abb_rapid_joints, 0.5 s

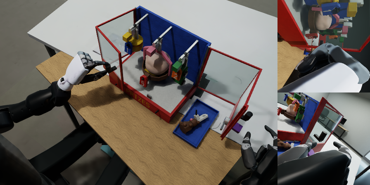R joints -33 -35 -7 40 9 -22 11, 585 -409 192, 60 80 1, 69 -52 50, 41, tips -22 102 165, -25 162 181, -27 98 112, -47 103 114, -63 103 107. L joints -15 17 -20 -4 75 0 41, 452 87 183, 62 -76 -17, 12 -12 99, 36, tips 48 109 158, 50 167 163, 42 111 102, 62 113 95, 78 117 89. Camera 156 -340 821, 40 37 -84, 68 -74 0
T_ROB_R: MoveAbsJ [-33.1,-34.9,-7.1,40.1,8.7,-22.3,10.8], vmax, fine, tool0;
T_ROB_R: g_MoveTo 41.3;
T_ROB_R: Set_thumb [-22.4,101.5,165.3];
T_ROB_R: Set_index [-24.6,161.8,181.3];
T_ROB_R: Set_middle [-27.0,97.7,112.0];
T_ROB_R: Set_ring [-46.5,102.7,113.6];
T_ROB_R: Set_little [-63.5,102.8,107.3];
T_ROB_L: MoveAbsJ [-15.1,16.9,-20.1,-3.7,75.2,-0.5,41.0], vmax, fine, tool0;
T_ROB_L: g_MoveTo 36.3;
T_ROB_L: Set_thumb [48.1,108.7,157.9];
T_ROB_L: Set_index [49.6,167.4,162.9];
T_ROB_L: Set_middle [41.9,110.8,102.4];
T_ROB_L: Set_ring [61.7,113.0,95.2];
T_ROB_L: Set_little [77.5,117.3,89.1];

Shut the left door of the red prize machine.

T_ROB_R: MoveAbsJ [-35.5,-31.3,-9.3,39.9,3.8,-20.5,10.5], vmax, fine, tool0;
T_ROB_R: g_MoveTo 38.3;
T_ROB_R: Set_thumb [-22.4,101.6,165.3];
T_ROB_R: Set_index [-24.5,161.5,181.3];
T_ROB_R: Set_little [-63.4,102.8,107.1];
T_ROB_L: MoveAbsJ [-20.1,13.6,-22.4,2.7,76.5,-1.5,42.8], vmax, fine, tool0;
T_ROB_L: g_MoveTo 22.9;
T_ROB_L: Set_index [49.6,167.1,162.9];
